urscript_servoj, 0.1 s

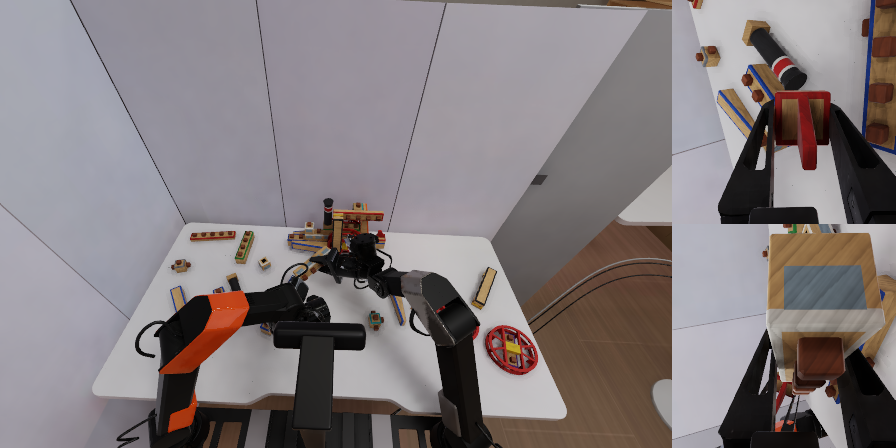R joints 33 120 -73 -26 36 73, 393 41 124, 30 90 -33, -9 -32 -94, 31. L joints -59 111 -80 64 56 -28, 269 166 106, 62 50 -60, -26 -59 -76, 31. Camera -100 -13 808, 70 -1 -72, 3 -100 4
servoj([0.5715, 2.1011, -1.2751, -0.4487, 0.6239, 1.2727]) # right
rq_move(173) # right
servoj([-1.0253, 1.9447, -1.4022, 1.1226, 0.9739, -0.4852]) # left
rq_move(174) # left

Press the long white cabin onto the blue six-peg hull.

servoj([0.5130, 2.0300, -1.2555, -0.3722, 0.6014, 1.1671]) # right
rq_move(255) # right
servoj([-0.9507, 1.9092, -1.3911, 1.0853, 0.9219, -0.5003]) # left
rq_move(255) # left
